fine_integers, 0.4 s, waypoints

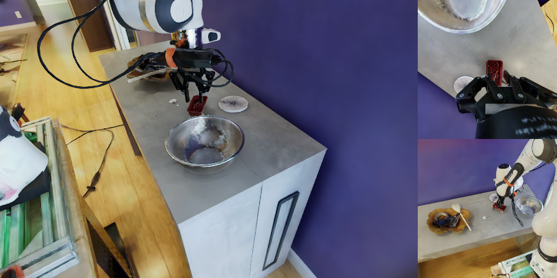R 487 50 68, 0 0 -100, -71 71 0, 41. Camera 199 -530 439, 38 67 -64, 84 -53 -6
48709,5032,6824,12029,-28960,22,4119

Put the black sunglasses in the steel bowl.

47646,12739,12511,13631,-28732,833,4039
